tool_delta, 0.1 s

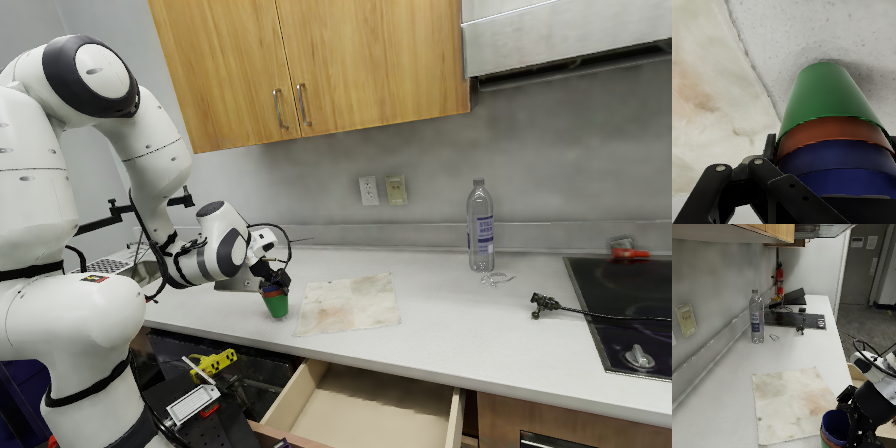R -260 459 859, 15 90 41, -94 0 34, 79. Camera 542, -5 31 95, 99 17 0

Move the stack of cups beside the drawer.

R509496506501499501460
